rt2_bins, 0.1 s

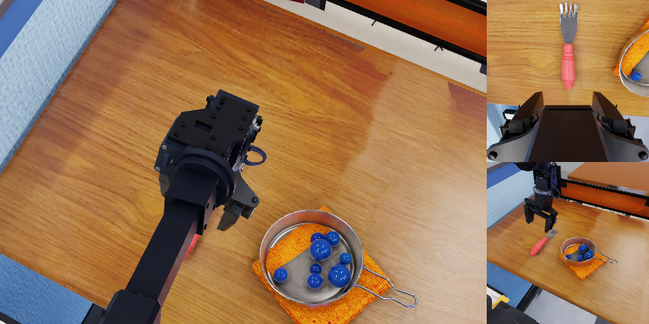R 273 85 106, -15 15 -98, -2 -99 -15, 56. Camera 58 -77 779, 37 20 -91, 47 -88 0

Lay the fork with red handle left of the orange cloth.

1 128 128 128 128 128 128 0
